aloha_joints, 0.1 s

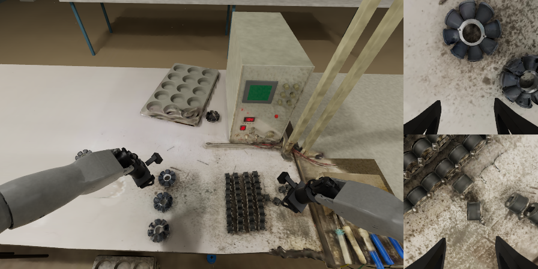R joints -32 -62 71 97 -50 -41 8, 481 -288 72, 24 24 -94, 71 -71 0, 51. L joints 52 55 -88 -83 45 40 21, 569 292 71, 17 -20 -96, -79 -61 -1, 54. Torso joints -44. Base. Camera 155 59 861, 65 0 -76, 1 -100 0
[0.910, 0.953, -1.534, -1.440, 0.783, 0.701, 0.369, 0.61, -0.555, -1.090, 1.232, 1.695, -0.868, -0.712, 0.134, 0.57, -0.044, 0.000, 0.000, 0.000]

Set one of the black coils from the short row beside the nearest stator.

[0.892, 0.992, -1.515, -1.478, 0.815, 0.675, 0.346, 0.62, -0.559, -1.071, 1.244, 1.652, -0.853, -0.691, 0.154, 0.58, -0.044, 0.000, 0.000, 0.002]
